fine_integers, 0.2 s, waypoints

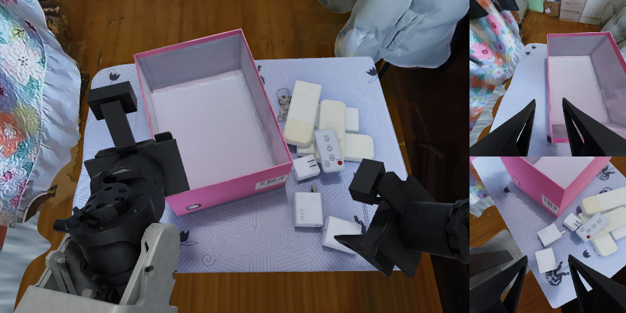R 392 -201 96, 35 43 -83, 76 -65 -1, 69. L 521 74 149, 71 6 -70, 10 -99 1, 44. Base. Camera 320 -25 551, 39 -5 -92, -16 -99 -1
39211,-20111,9590,-25319,-11592,-7589,6897,52107,7444,14910,-28718,-1519,-11992,4449,0,0,0

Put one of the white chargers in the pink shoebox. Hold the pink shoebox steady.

38643,-20313,8207,-24470,-13205,-7046,7052,52243,6840,14684,-28718,-1519,-11992,4403,-91,-17,-9
